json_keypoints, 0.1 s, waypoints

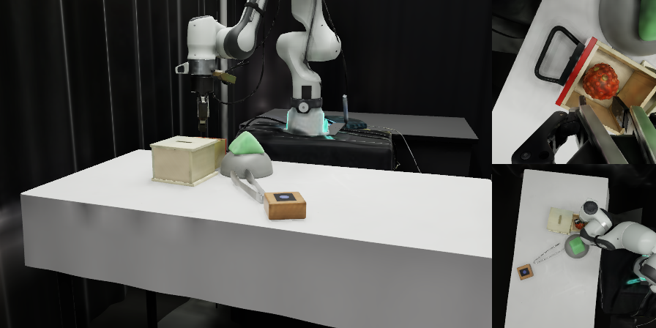R 417 -253 129, 5 0 -100, 87 48 4, 40. Camera 1807 382 390, -92 -32 -24, -33 94 0
{"arm": {"points": [411.1, -252.5, 249.1, 391.3, -267.3, 127.9, 443.4, -238.4, 130.5]}}

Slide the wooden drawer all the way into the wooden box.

{"arm": {"points": [348.2, -239.5, 250.0, 332.7, -250.6, 128.8, 380.6, -232.9, 131.8]}}
